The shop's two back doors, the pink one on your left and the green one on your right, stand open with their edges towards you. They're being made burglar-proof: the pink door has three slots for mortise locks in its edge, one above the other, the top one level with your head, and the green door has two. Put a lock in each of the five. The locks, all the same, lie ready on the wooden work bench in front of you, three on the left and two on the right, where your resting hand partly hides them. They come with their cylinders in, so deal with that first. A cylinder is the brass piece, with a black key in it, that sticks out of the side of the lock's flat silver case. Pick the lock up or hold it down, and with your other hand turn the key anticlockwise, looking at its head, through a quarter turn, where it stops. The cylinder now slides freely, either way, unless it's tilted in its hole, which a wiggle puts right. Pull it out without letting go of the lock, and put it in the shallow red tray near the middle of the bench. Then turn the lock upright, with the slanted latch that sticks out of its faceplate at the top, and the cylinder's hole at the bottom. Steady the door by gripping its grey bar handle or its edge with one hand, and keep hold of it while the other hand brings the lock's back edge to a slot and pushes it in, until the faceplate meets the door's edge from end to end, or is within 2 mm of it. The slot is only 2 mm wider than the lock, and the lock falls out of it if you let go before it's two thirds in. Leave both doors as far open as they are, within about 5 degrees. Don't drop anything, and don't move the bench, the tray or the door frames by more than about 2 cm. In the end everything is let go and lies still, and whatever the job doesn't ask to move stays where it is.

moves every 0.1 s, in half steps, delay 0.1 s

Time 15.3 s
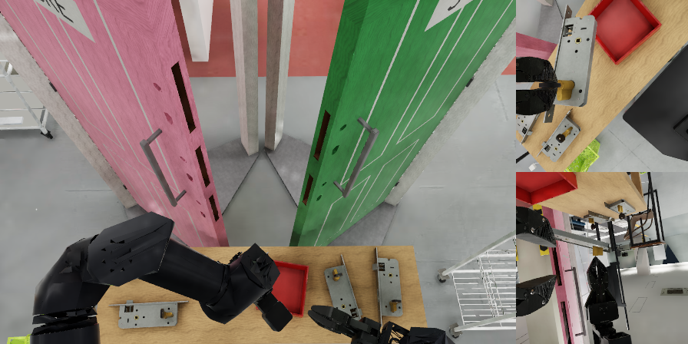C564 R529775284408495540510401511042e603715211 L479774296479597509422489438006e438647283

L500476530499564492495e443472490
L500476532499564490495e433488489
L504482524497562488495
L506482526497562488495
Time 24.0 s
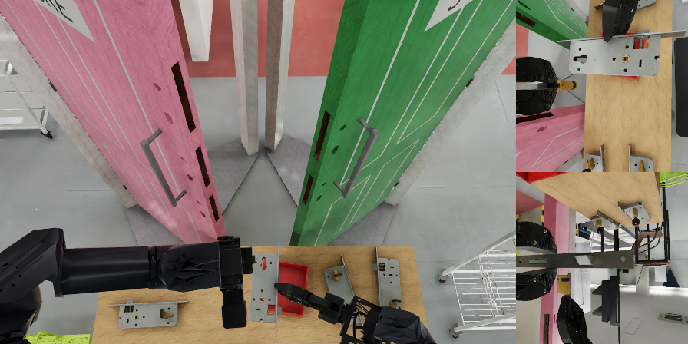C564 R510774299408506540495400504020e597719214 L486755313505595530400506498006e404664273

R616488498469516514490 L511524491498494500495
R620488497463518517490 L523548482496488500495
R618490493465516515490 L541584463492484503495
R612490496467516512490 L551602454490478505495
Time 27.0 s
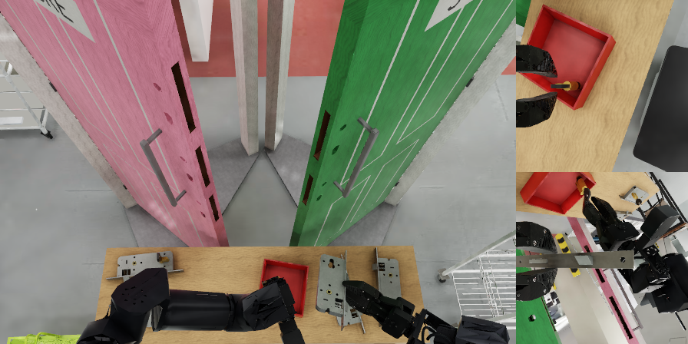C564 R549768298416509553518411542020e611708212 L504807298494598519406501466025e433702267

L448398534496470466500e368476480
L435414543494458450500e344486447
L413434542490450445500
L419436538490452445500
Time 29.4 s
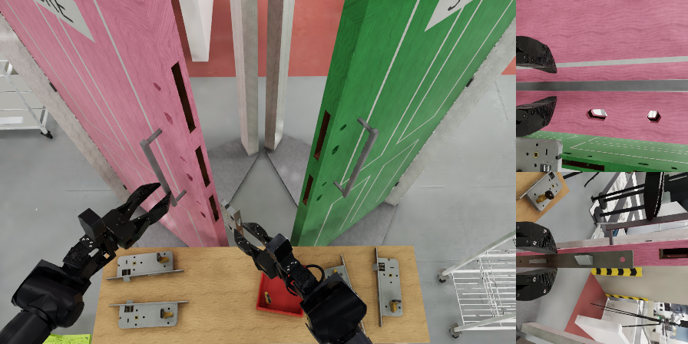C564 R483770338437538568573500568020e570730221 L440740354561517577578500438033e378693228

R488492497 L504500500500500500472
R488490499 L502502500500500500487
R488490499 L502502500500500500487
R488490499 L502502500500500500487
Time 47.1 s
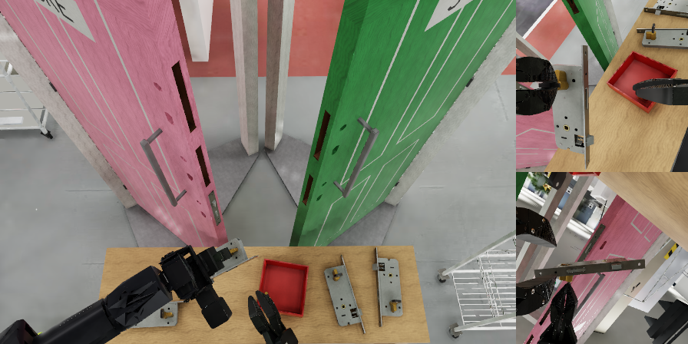C564 R492786298450478584458421455041e557732219 L479765317528587541418544464006e390703240

R487494521 L546492497
R495496508 L520492503
L502494506
L502492506
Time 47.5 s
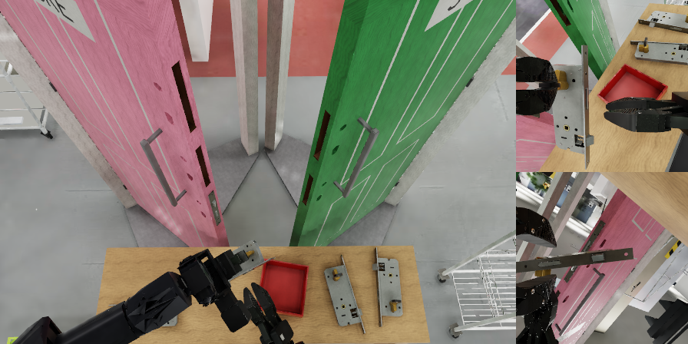C564 R490785302450478584458422454041e555732222 L487765316529586542419546463006e395707241

L502492506
L502492506
L502494506
L504494504
L502494504
L502496502
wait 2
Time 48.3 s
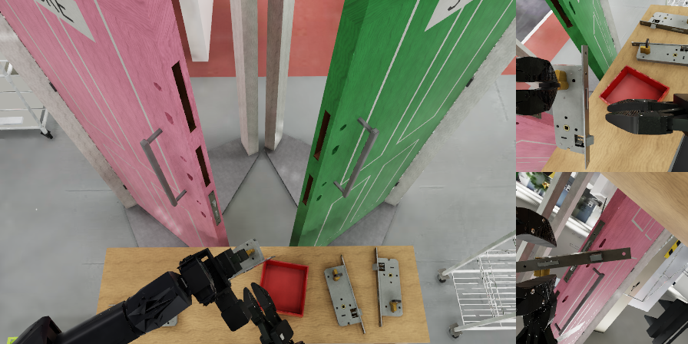C564 R490784302450478584458422454041e555732222 L487765317530586542419546463006e395707241

hold
R494498504496508494500
R489496511493516490500
R479490510495516488500
R477490514495518486500
R479490518495514490496
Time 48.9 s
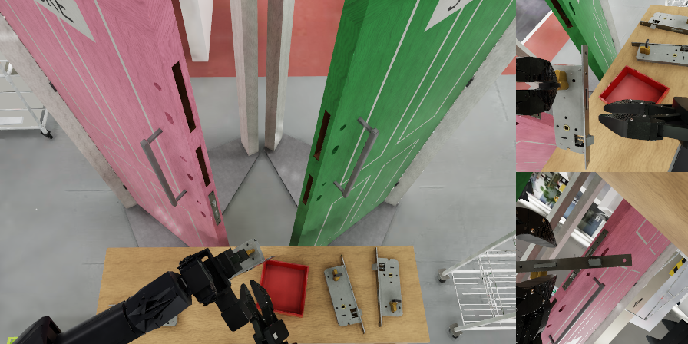C564 R489784304459486590447424463041e553732222 L487764317530586542419546463006e395707241

R478490522498508494500
R484494527500504496491
R484494529502500500493e480498501
R493498519500500500463e490500497
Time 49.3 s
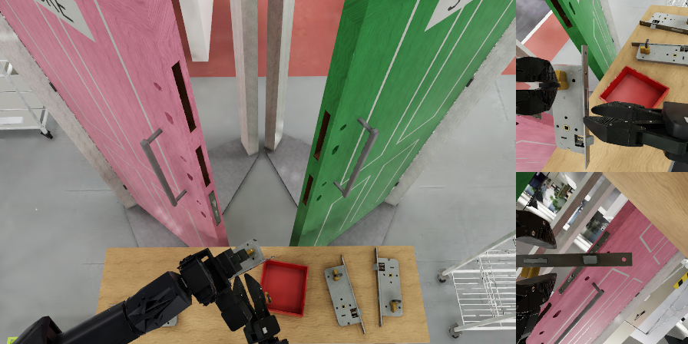C564 R484782309462488592442425467036e548731224 L487764317530586542419546463006e395707241

R509506507498504500466
R504502498500502500476
R500500498500500500481
R500500498500500500481
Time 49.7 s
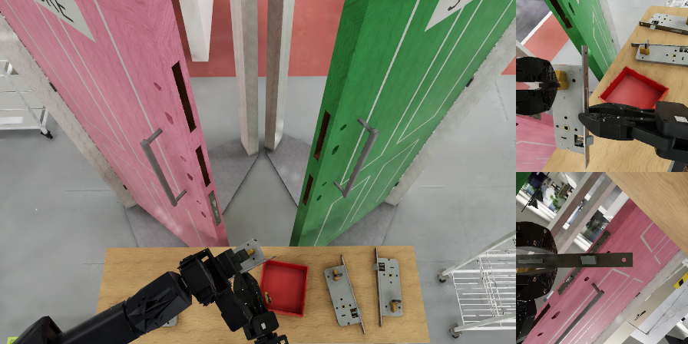C564 R484783311463489592442425468020e547731224 L488764317530586542419546464006e395707241

R500500498500500500481
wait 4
L498502500497492488495
L496504502492484477495
L490506501488478467495
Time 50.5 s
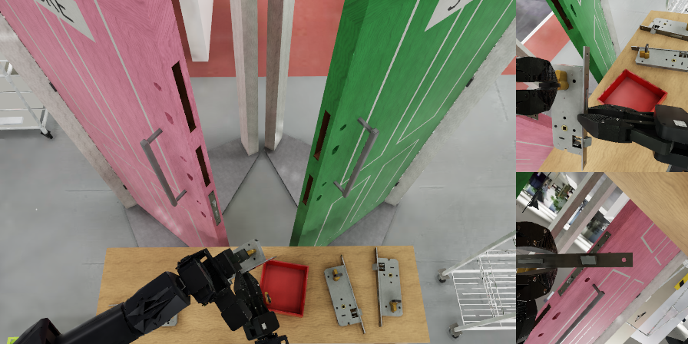C564 R485783311464489592442425468020e547731224 L488765317533584542423550460006e395707240

L490506501485474463495
R496498500 L488508501479470459495
L488510501475468458495
L492506501469458466495
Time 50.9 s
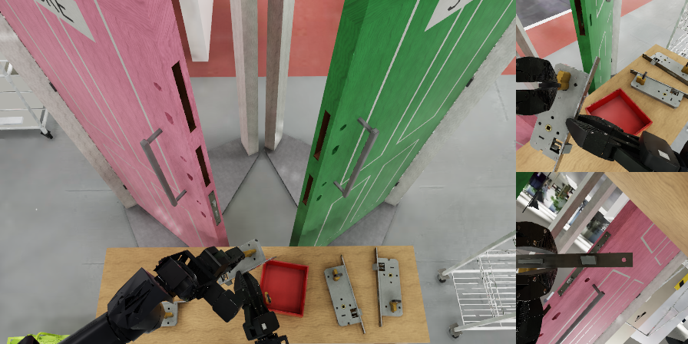C564 R485783311464489592442425468020e547731224 L487765317548578539449562440006e392709233

L494504500462450473495
L504498498460448475495
L504498498460448475495
L504498498460448475495
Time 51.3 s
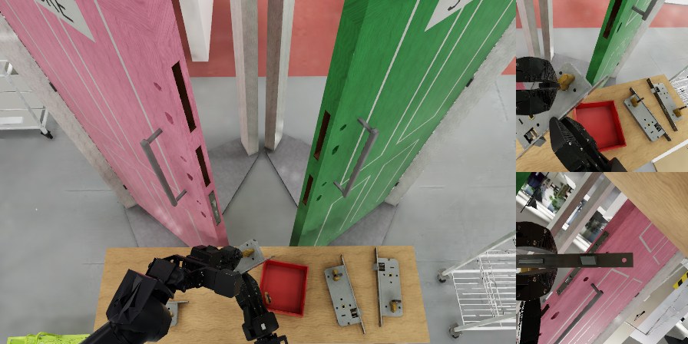C564 R484783310463489592442425468020e547731224 L485766317550579536487548413006e397714229

L504500498460448475495
L504500498462452477495
L504498498462454479495
L504498498471464482495
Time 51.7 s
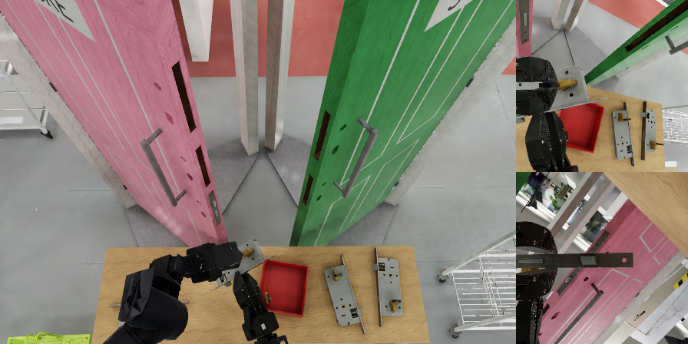C564 R484783310463489592442425468020e547731224 L485766317550580532527521406006e407721228

L506498500479472486495
L498496496489488493495
L493490492
L485482489
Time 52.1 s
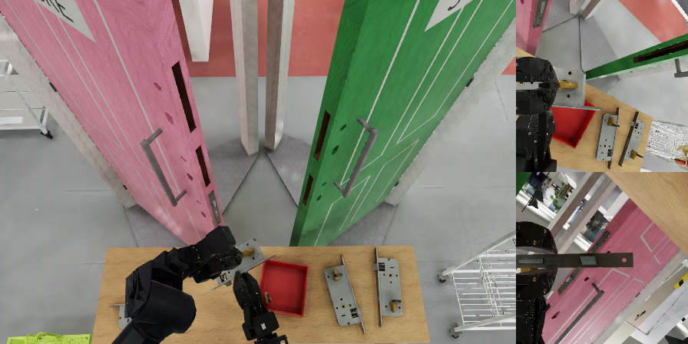C564 R484783311463489592442425468020e547731224 L485765317551580530543506410006e413724229

L483478487
L481476485
L481476483
L487486487
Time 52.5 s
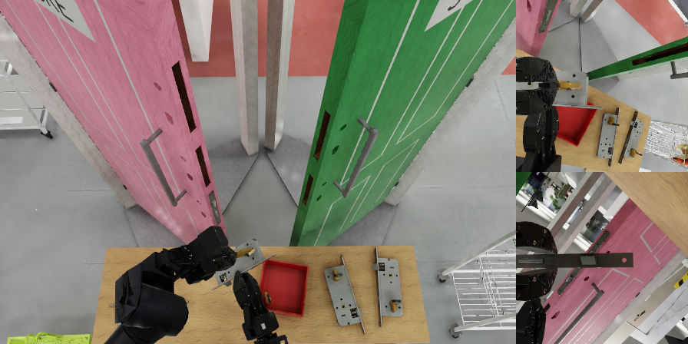C564 R484783311463489592442425468020e547731224 L481760315551580531543507410006e410723229

L497498490
L503504492
L503506492
L503506492
L503504492
L504504494
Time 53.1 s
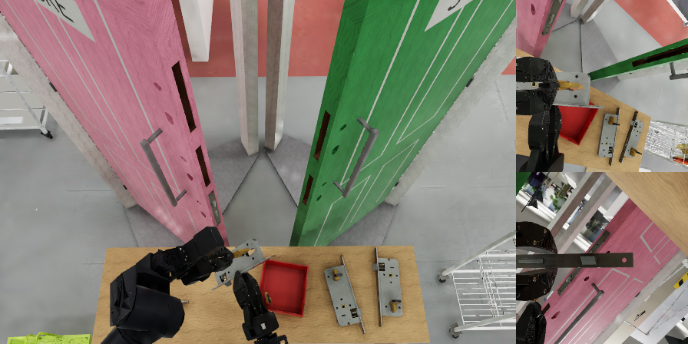C564 R484783311463489592442425468020e547731224 L480759315551580531543507410006e409722228

L502502496
hold
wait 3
R512506475
R524510450
